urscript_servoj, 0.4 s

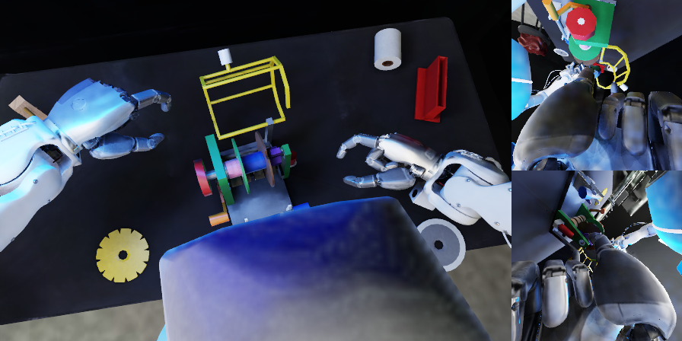R joints 73 -77 -22 107 -63 -20 26, 335 -166 132, -6 85 -52, -100 -4 6, 37, tips -49 -71 202, -48 -120 202, -26 -75 100, -5 -78 94, 13 -85 83. L joints 124 -74 -47 110 -86 -14 17, 427 167 251, 13 -56 -82, 87 -33 36, 38, tips -46 73 197, -45 119 198, -25 76 99, -4 79 94, 15 84 84. Camera 175 37 814, 25 -3 -97, -13 -99 0
servoj([1.2659, -1.3495, -0.3777, 1.8752, -1.1058, -0.3529, 0.4546]) # right
rq_move(156) # right
set_thumb([-0.049, -0.071, 0.202]) # right
set_index([-0.048, -0.120, 0.202]) # right
set_middle([-0.026, -0.075, 0.100]) # right
set_ring([-0.005, -0.078, 0.094]) # right
set_little([0.013, -0.085, 0.083]) # right
servoj([2.1591, -1.2932, -0.8263, 1.9259, -1.5076, -0.2526, 0.2981]) # left
rq_move(154) # left
set_thumb([-0.046, 0.073, 0.197]) # left
set_index([-0.045, 0.119, 0.198]) # left
set_middle([-0.025, 0.076, 0.099]) # left
set_ring([-0.004, 0.079, 0.094]) # left
set_little([0.015, 0.084, 0.084]) # left

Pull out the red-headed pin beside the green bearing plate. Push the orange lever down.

servoj([1.0178, -0.9372, -0.1459, 1.4187, -1.0185, -0.3153, 0.6884]) # right
rq_move(159) # right
servoj([1.9524, -1.4539, -0.9491, 2.0867, -1.1444, -0.3870, 0.1754]) # left
rq_move(137) # left
set_thumb([-0.046, 0.072, 0.198]) # left
set_index([-0.046, 0.122, 0.199]) # left
